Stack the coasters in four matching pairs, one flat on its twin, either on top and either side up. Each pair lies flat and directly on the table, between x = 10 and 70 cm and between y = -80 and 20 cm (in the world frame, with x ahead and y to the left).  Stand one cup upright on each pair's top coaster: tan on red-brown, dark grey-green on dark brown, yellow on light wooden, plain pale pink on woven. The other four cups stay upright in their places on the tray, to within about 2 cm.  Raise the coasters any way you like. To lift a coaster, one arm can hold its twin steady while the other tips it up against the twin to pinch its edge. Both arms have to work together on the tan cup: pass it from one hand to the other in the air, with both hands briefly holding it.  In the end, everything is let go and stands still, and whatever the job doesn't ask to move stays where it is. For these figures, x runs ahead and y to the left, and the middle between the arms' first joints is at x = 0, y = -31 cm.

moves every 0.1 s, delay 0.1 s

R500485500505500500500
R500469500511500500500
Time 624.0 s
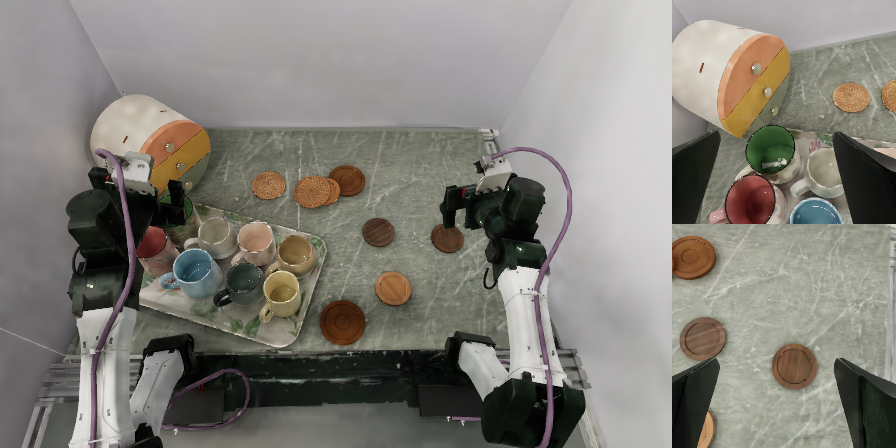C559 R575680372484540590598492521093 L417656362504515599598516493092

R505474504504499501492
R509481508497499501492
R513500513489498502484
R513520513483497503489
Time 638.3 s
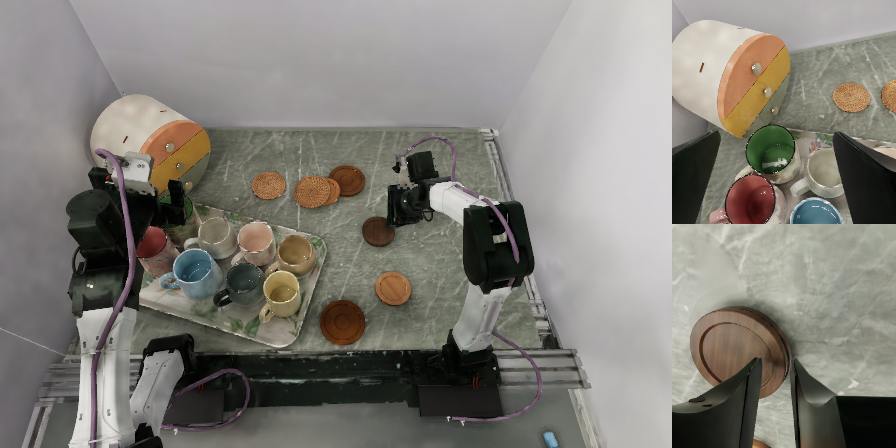C559 R545733387471588538595522521022 L417656362504515599598516493092

hold
hold
hold
hold
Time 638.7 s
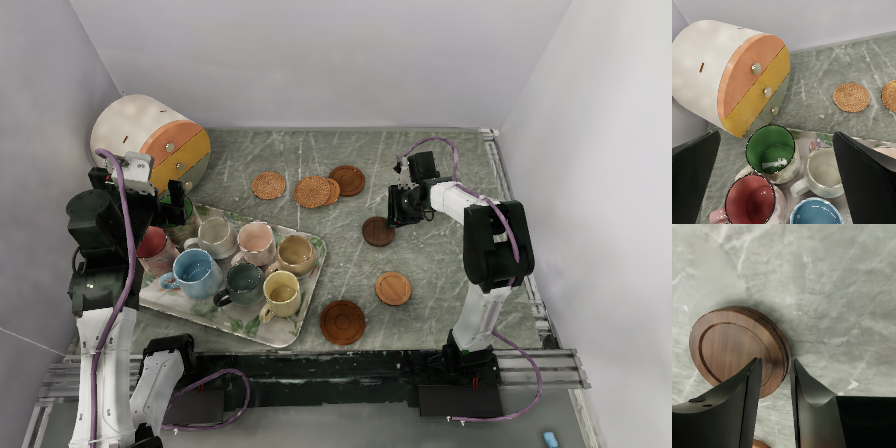C559 R545733387470588538595524520022 L417656362504515599598516493092

hold
R501481500505500502500
R500464500510500503500
R491454503509505507500
R482449505508510511500
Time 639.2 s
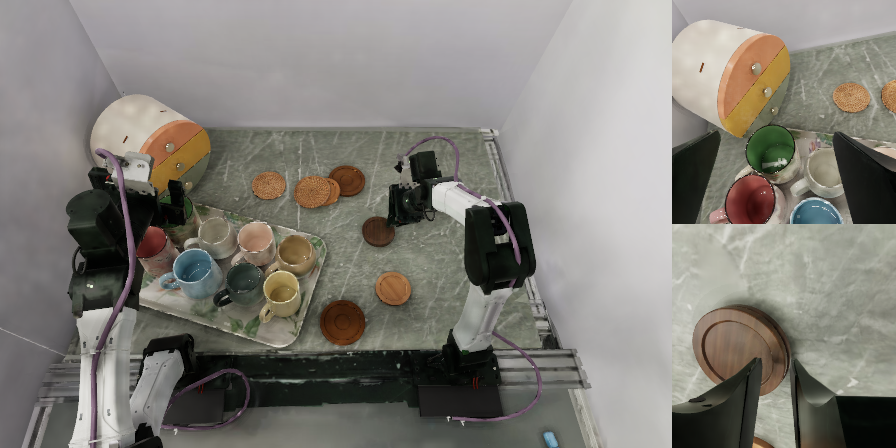C559 R545728388469586541595525520022 L417656362504515599598516493092

R471460507504515515500
R465472509502518518500
R458478510502520519500
R456478514504521521500
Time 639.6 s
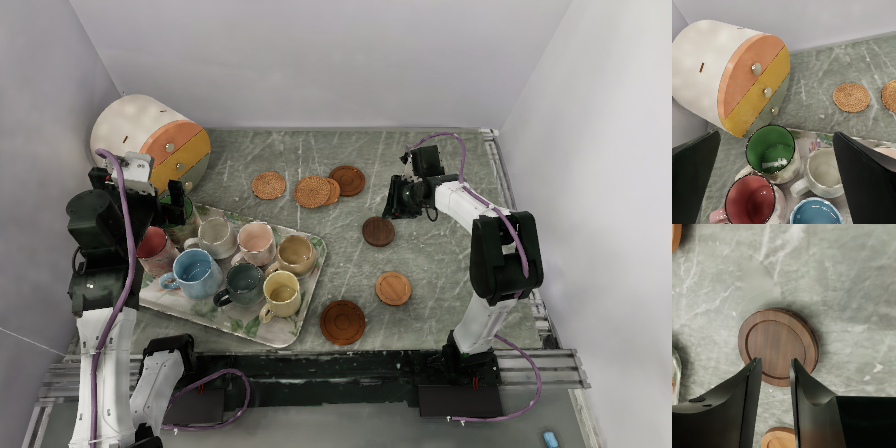C559 R538722389465582546593537505022 L417656362504515599598516493092

R458480515504522521500
R461484515503523521500
R462485515503524521504
R463487516504525521500
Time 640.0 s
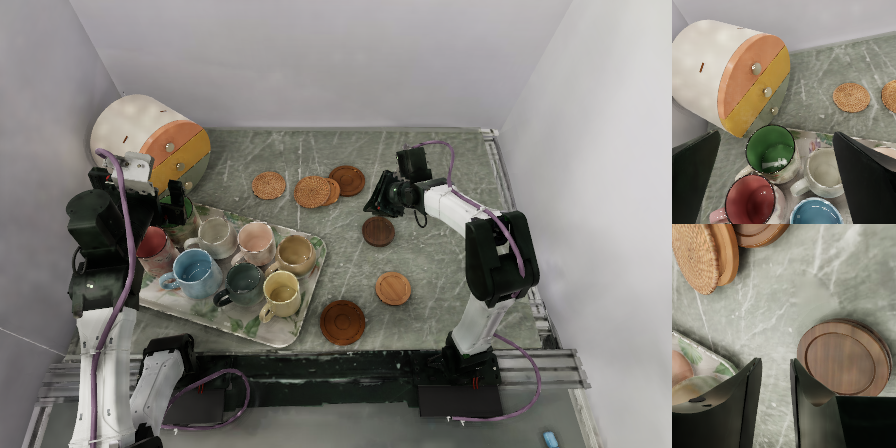C559 R526719391459575552583554487023 L417656362504515599598516493092

R464489516504525521500
R465490517503526520500
R465491519503526520500
R465493519503526520500
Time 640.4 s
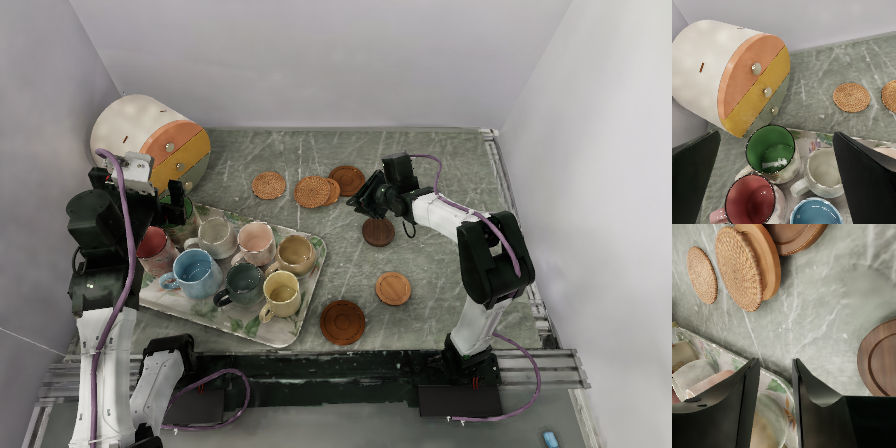C559 R516717393458569559569567472025 L417656362504515599598516493092

R466496518503527520500
R468496518503527520500
R478494516504521515500
R482494515504519514505
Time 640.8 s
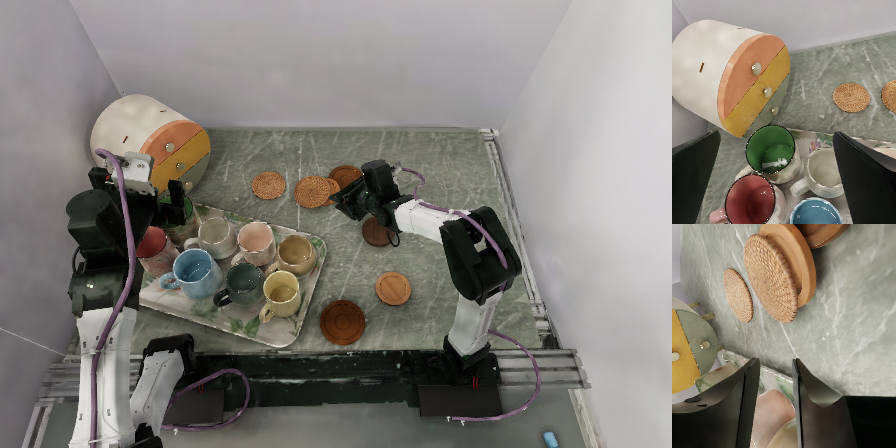C559 R504718397460562567547577456025 L417656362504515599598516493092

R485494514504518512505
R483496513504517512500
R485497509504514509500
R489497509504511507500
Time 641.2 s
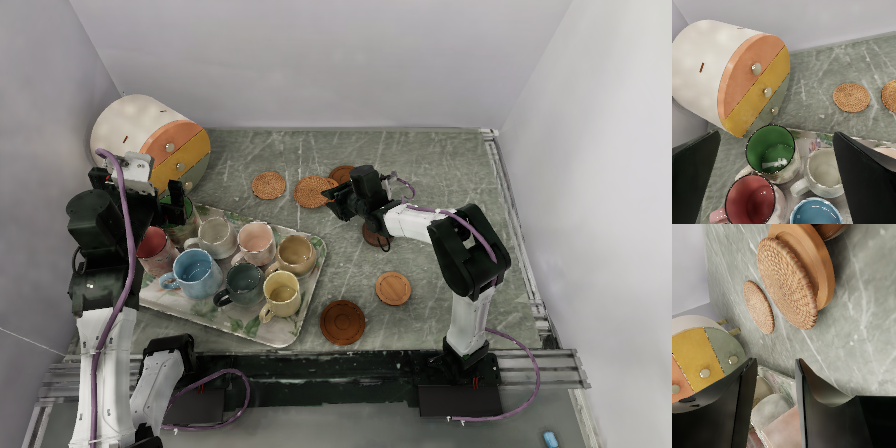C559 R499720399463560571533580450030 L417656362504515599598516493092

R493496510505510505500
R494497509506508504500
R493499508506507503500
R493499506506506503500
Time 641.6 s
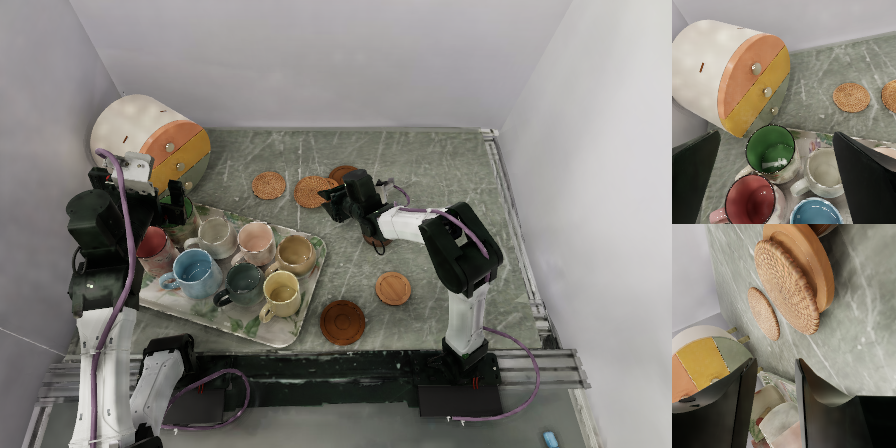C559 R498721400465558574526581448030 L417656362504515599598516493092

R493499506505506503500
R495498505505505502500
R497496504505504501500
R498494503505504501500
